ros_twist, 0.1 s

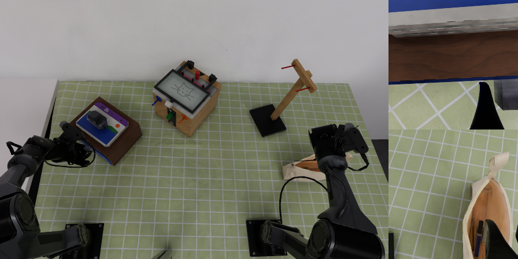R 226 -492 178, 9 -58 -81, -99 -15 0, 22. L 288 325 64, 39 -30 -87, -59 -81 1, 31. Camera -9 4 851, 44 -8 -90, -2 -100 7

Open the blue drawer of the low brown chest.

right_twist: {linear: {x: 0.000, y: 0.000, z: 0.000}, angular: {x: 0.00, y: 0.00, z: 0.00}}
right_gripper: {position: 0.024}
left_twist: {linear: {x: 0.002, y: 0.004, z: -0.001}, angular: {x: 0.00, y: 0.00, z: 0.00}}
left_gripper: {position: 0.030}
